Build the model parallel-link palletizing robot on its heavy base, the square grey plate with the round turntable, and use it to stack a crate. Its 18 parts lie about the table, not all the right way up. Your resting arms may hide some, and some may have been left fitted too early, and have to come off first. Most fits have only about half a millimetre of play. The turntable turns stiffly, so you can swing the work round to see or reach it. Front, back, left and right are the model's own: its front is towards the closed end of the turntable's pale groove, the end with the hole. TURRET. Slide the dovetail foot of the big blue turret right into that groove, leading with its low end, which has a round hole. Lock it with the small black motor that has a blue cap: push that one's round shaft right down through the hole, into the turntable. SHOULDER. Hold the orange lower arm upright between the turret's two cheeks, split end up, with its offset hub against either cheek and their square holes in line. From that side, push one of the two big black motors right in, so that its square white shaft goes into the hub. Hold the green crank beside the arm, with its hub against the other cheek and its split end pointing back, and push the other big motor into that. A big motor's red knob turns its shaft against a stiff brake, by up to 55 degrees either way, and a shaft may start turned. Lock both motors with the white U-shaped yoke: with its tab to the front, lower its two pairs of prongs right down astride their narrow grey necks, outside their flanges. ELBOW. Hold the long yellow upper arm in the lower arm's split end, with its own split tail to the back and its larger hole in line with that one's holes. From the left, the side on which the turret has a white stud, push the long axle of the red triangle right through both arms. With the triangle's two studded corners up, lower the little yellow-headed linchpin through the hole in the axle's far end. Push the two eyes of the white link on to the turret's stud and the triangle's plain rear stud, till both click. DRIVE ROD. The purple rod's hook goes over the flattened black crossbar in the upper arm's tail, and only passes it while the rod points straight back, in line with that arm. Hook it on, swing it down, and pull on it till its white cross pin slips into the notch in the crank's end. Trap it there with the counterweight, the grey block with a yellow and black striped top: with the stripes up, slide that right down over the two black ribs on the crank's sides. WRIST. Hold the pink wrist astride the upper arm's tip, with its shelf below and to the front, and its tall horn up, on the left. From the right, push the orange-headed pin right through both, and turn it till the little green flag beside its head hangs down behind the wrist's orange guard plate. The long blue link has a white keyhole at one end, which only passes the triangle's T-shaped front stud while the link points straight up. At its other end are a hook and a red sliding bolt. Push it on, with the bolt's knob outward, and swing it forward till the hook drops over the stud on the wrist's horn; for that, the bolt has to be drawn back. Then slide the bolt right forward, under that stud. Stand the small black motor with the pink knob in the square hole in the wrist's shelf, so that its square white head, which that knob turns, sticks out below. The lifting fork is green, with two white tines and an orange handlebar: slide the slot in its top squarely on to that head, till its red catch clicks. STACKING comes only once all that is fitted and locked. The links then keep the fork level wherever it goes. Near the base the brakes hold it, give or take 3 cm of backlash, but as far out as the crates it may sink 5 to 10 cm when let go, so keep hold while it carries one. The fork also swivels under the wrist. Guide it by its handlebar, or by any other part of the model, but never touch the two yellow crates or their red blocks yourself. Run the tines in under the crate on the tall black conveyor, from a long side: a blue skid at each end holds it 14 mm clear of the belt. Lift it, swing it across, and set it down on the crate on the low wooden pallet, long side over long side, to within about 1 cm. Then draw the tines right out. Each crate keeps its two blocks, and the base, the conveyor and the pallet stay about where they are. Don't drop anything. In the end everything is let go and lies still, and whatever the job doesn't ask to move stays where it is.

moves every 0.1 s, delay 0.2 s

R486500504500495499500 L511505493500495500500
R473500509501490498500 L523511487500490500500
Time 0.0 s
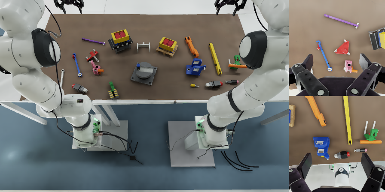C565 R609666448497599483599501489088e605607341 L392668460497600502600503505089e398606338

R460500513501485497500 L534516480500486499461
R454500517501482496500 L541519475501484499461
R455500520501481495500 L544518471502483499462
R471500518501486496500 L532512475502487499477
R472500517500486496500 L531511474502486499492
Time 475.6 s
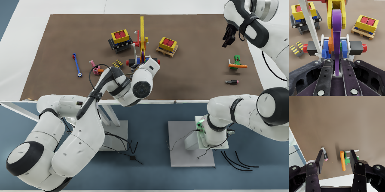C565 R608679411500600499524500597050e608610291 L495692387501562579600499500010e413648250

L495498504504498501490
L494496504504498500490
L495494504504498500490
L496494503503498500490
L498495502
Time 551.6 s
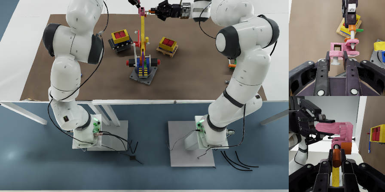C565 R506671469400498500498600503017e593618363 L489667477548588501501500400027e431621359

R518500498517502501490
R519500497511502500490
R518500497506502500490
R518500497504502500490
R500500500500500500490
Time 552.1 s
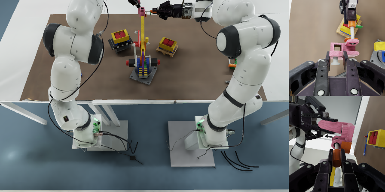C565 R508671469400497499497599516017e594618363 L489667477547588501501500400027e431621359

R500500500
hold
hold
hold
hold
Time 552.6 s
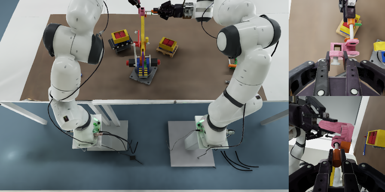C565 R509671469400497499497599516017e594618364 L489667476547588500501500400027e431621359

R501500500495500500490
R502501500489500500490
R503501500488500500490
R505501500490500500490
R507501500498500500490
R510501500505500500490
R512501500509500500490
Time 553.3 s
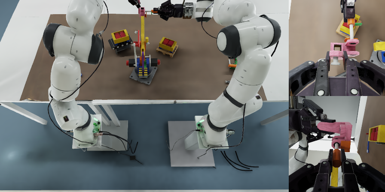C565 R509671469400497499497600506017e594618364 L489667476547588500500500400027e431621359

R513501500513500500490
R511500499511500500490
R511500498509500500490 L499501500500498500490
R512500498509500501490 L499501499500497500490
R510499498507500501490 L499501499500497500490
